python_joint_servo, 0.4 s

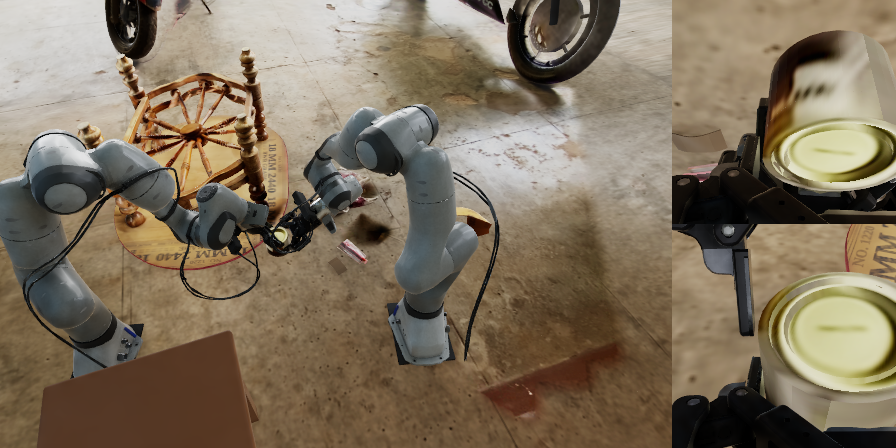R joints 33 20 3 -139 93 122 25, 290 -40 78, -30 83 -47, 94 34 0, 84. L joints -48 14 -18 -142 -34 186 37, 288 -39 114, 21 -46 -87, 91 41 0, 88. Camera -590 -155 1175, 65 -6 -75, -9 -100 0
right.servo_j([0.577, 0.354, 0.052, -2.420, 1.632, 2.136, 0.435])
right.gripper.move(0.084)
left.servo_j([-0.833, 0.247, -0.315, -2.473, -0.592, 3.249, 0.646])
left.gripper.move(0.088)

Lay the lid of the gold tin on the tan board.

right.gripper.move(0.044)
left.servo_j([-0.885, 0.272, -0.259, -2.434, -0.572, 3.234, 0.634])
left.gripper.move(0.048)
